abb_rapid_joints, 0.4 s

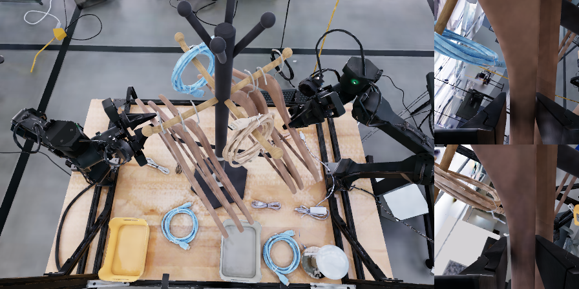R joints -32 60 73 -10 -66 67, 5 -161 468, -56 83 0, 38 26 -89, 19. L joints -27 57 70 -11 -61 65, 13 171 466, 54 -84 1, -39 -26 -88, 18. Camera -308 11 1026, 42 1 -91, 2 -100 0
T_ROB_R: MoveAbsJ [-31.6,60.3,72.7,-9.6,-66.3,66.5], vmax, fine, tool0;
T_ROB_R: g_MoveTo 19.0;
T_ROB_L: MoveAbsJ [-26.9,56.9,70.4,-10.8,-61.0,65.0], vmax, fine, tool0;
T_ROB_L: g_MoveTo 18.4;

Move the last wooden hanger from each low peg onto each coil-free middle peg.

T_ROB_R: MoveAbsJ [-30.7,60.4,71.1,-8.0,-65.2,66.5], vmax, fine, tool0;
T_ROB_R: g_MoveTo 0.0;
T_ROB_L: MoveAbsJ [-26.4,57.5,69.1,-9.4,-61.0,65.0], vmax, fine, tool0;
T_ROB_L: g_MoveTo 0.0;
